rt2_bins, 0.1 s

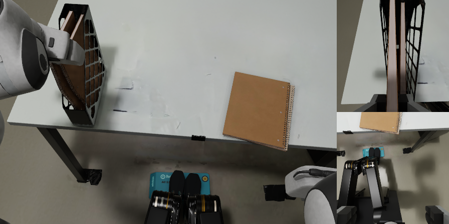R 333 -256 319, 3 0 -100, 0 -100 0, 77. L 617 398 288, 40 3 -92, 2 -100 -3, 12. Camera 137 26 887, 52 7 -85, 14 -99 0

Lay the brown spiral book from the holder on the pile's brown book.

0 128 128 128 128 128 128 2 128 126 144 132 128 129 255
